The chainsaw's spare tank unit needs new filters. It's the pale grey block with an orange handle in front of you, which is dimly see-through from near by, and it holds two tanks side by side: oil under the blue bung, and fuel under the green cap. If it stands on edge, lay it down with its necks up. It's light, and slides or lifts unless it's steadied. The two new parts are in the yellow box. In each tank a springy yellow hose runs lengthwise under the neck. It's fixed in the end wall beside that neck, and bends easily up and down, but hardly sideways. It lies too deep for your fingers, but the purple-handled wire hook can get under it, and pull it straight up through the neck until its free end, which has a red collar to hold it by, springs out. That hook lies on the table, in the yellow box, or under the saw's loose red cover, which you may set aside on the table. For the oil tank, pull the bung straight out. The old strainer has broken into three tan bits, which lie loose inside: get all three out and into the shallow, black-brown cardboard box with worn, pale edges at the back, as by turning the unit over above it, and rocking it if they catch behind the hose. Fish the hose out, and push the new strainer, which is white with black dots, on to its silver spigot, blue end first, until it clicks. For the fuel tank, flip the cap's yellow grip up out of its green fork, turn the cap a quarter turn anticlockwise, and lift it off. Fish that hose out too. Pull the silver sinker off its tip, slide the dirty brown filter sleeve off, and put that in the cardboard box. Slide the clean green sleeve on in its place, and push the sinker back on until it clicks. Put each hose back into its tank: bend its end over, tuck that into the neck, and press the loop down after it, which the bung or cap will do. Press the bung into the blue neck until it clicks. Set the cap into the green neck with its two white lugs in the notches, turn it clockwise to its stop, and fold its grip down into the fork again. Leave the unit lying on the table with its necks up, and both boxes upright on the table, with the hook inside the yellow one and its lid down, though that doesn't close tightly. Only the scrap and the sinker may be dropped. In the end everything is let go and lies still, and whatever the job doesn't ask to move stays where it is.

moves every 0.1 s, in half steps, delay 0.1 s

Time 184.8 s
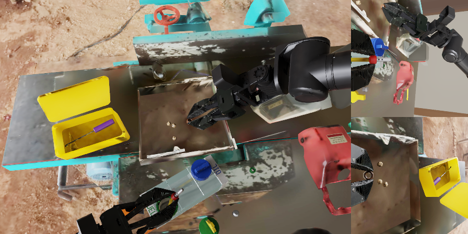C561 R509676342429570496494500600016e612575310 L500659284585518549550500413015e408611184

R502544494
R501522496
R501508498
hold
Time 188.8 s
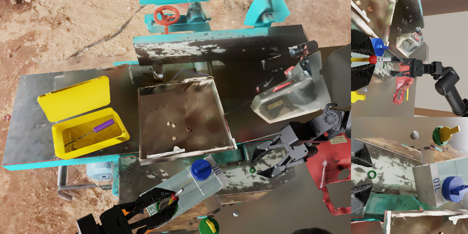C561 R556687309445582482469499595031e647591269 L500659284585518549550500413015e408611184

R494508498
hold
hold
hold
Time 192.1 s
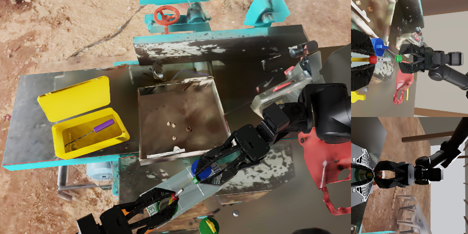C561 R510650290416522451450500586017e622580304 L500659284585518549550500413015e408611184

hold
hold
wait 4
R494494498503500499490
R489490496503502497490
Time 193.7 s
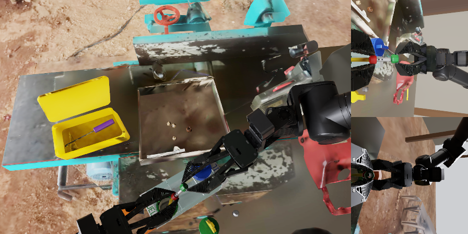C561 R503649286417527452450501587017e619578305 L500659284585518549550500413015e408611184

R488520491
R488518493
R490514494
R493512495
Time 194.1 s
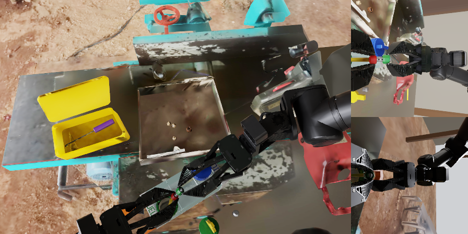C561 R501653285417527452450501587017e616579308 L500659284585518549550500413015e408611184

R497506497
hold
hold
hold
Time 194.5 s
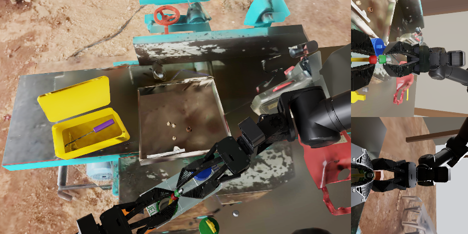C561 R500654284417527452450501587016e615580308 L500659284585518549550500413015e408611184

R500502500503500499514
R500500500503500499514
R500498500500500500512
R500498500500500500505
hold
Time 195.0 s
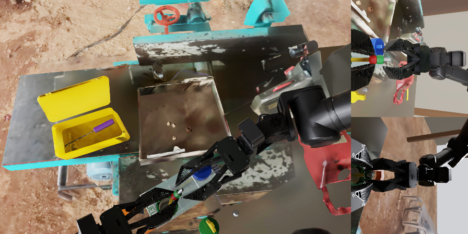C561 R500654284417528452450500587028e615580308 L500659284585518549550500413015e408611184

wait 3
Re520520487
Re539538472
Re546550466
Re543554463
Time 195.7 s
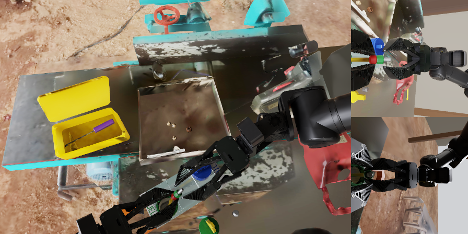C561 R500654285417529452449499586029e619583305 L500659284585518549550500413015e408611184

hold
R503504497
R503504497
hold
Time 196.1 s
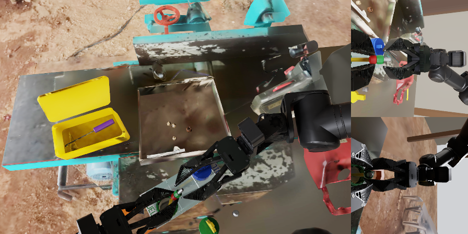C561 R500654285417528452450500587029e624589301 L500659284585518549550500413015e408611184

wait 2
R510494506
R520486510
R540482518501502496500
R558482523504504491500
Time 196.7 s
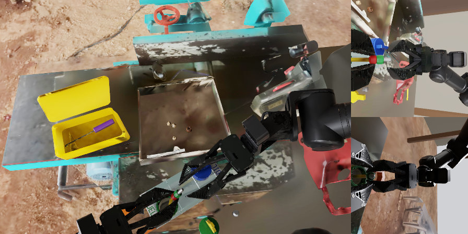C561 R502653285417528452450500586029e625588300 L500659284585518549550500413015e408611184

R577518511511510477500
R589552492521514463500
R595564482521516459500
R594560481520516461500
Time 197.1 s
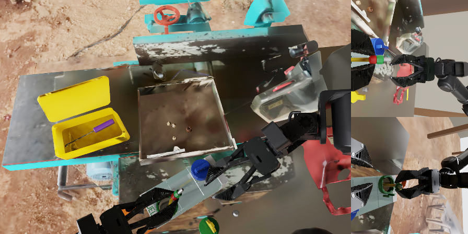C561 R518659286422547459454502589029e638584287 L500659284585518549550500413015e408611184

R593564483521516459500
R592564479519516458500
R577552479515512467500
R558538480510508474500
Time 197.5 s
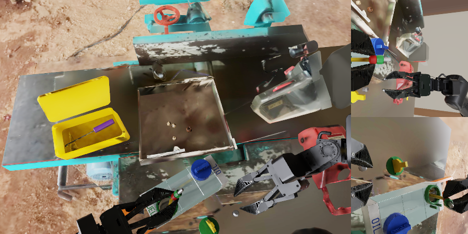C561 R540674282439576477466500594029e647581269 L500659284585518549550500413015e408611184

R530522488505504487500
R505504493
hold
hold
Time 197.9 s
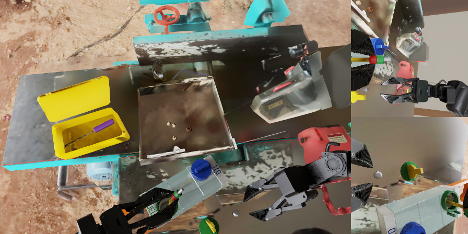C561 R545678280445582482468499595029e649579266 L500659284585518549550500413015e408611184

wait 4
R494510498
R489520496
R482532491
R478538489
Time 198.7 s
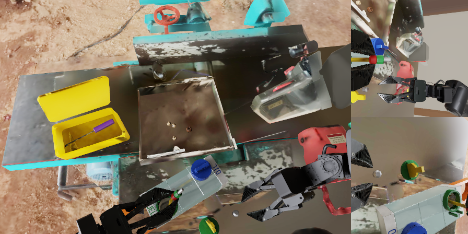C561 R544681281445582483469499595029e647580269 L500659284585518549550500413015e408611184

R481534488
R484526487
R488520491
R490516492
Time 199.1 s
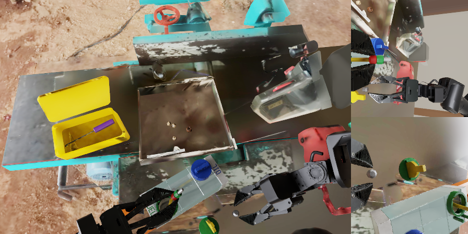C561 R540686279445582483469499595029e644583277 L500659284585518549550500413015e408611184

R495508496
R498502495
hold
hold
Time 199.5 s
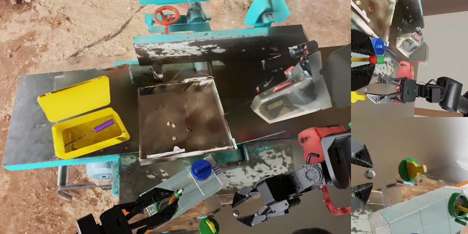C561 R539688279445582482468499595029e643583280 L500659284585518549550500413015e408611184

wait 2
R498500499498500499471
R500500500498500499471
R501500503501500498479
R500498504503500499484
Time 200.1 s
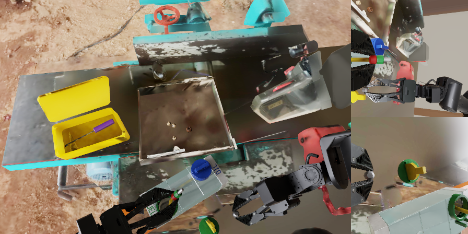C561 R539689278446582481468501595017e642584280 L500659284585518549550500413015e408611184

R499498504502500501484
R499498504500500500484
R500500504
R500500504
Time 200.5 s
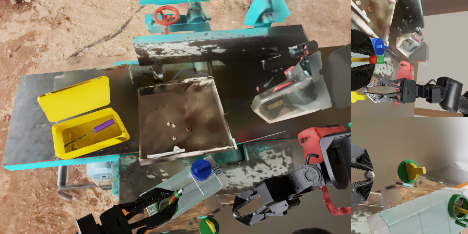C561 R539688278446582481468501595017e643583280 L500659284585518549550500413015e408611184

R498498506
R498498506
R499500504
R500500504
R500500504
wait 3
R501482503
R503464503
R494436509500500506490
R490418513497498512490
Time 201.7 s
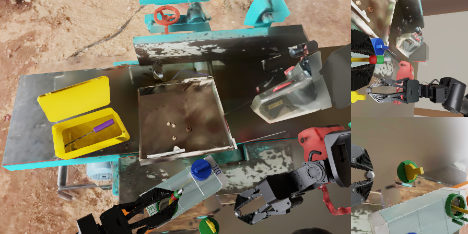C561 R540684278446582480468502595017e644583277 L500659284585518549550500413015e408611184

R460412529491494529490
R436416543483490543490
R433426555480488546490
R431432550479486548490
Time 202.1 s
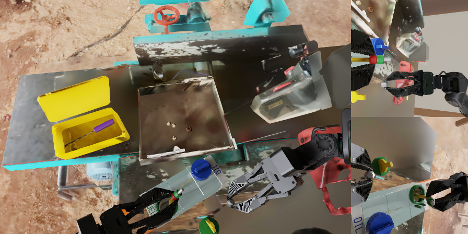C561 R532668281433568471462503593017e646581273 L500659284585518549550500413015e408611184

R430436546479486548490
R430438541478486545490
R435466513484490528490
R439496486491492512490
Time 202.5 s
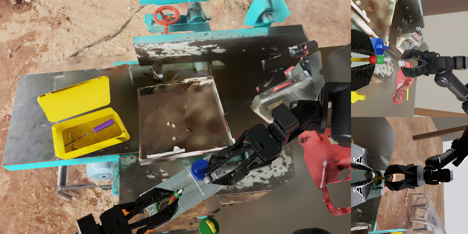C561 R517651291417534455453501588017e636584289 L500659284585518549550500413015e408611184

R464500482496494505490
R488502491
hold
hold
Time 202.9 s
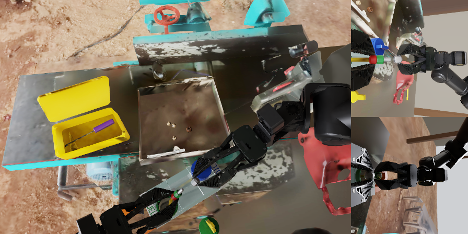C561 R510651290417528451450502586017e630586297 L500659284585518549550500413015e408611184

hold
R493496495
R488492493
R481484488497500501490
R477480487
R477488487
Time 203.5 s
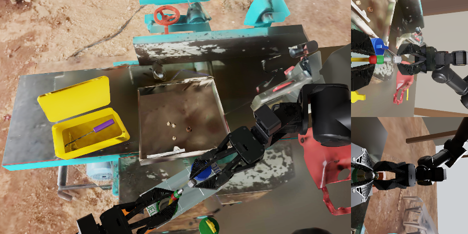C561 R507650288417528452450503587017e629586297 L500659284585518549550500413015e408611184

R481494488
R485504490
R488508491
R490512492
